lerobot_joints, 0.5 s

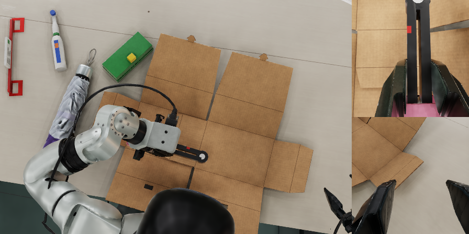R joints 41 -78 -41 -10 59 11 56, 218 -265 127, 57 58 -58, 71 -70 0, 56. L joints -23 55 -13 -43 -6 54 -75, 192 77 54, 3 -65 -76, -100 -4 -1, 23. Camera 77 26 922, 21 7 -98, 33 -95 0
{"right_j1.pos": 40.6, "right_j2.pos": -77.8, "right_j3.pos": -41.4, "right_j4.pos": -10.1, "right_j5.pos": 58.6, "right_j6.pos": 11.2, "right_j7.pos": 55.7, "right_grip.pos": 69, "left_j1.pos": -23.4, "left_j2.pos": 55.1, "left_j3.pos": -13.0, "left_j4.pos": -43.2, "left_j5.pos": -6.0, "left_j6.pos": 54.5, "left_j7.pos": -74.7, "left_grip.pos": 28}

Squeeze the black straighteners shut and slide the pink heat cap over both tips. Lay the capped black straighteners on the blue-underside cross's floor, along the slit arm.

{"right_j1.pos": 40.6, "right_j2.pos": -77.8, "right_j3.pos": -41.3, "right_j4.pos": -10.1, "right_j5.pos": 58.6, "right_j6.pos": 11.2, "right_j7.pos": 55.7, "right_grip.pos": 69, "left_j1.pos": -23.1, "left_j2.pos": 55.3, "left_j3.pos": -12.6, "left_j4.pos": -43.0, "left_j5.pos": -5.5, "left_j6.pos": 54.3, "left_j7.pos": -74.8, "left_grip.pos": 7}
